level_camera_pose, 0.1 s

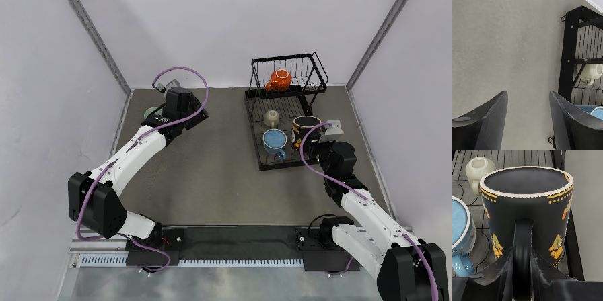R 294 712 433, -9 28 96, 100 0 10, 13. L -119 641 514, 14 58 81, 84 -50 21, 43. Camera 859, -3 87 49, 100 3 0
R574678358491528596600500510013 L470660378514558581584450521043

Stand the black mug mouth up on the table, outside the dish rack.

R575661357489520597599505510000 L477655375522546586572433518044
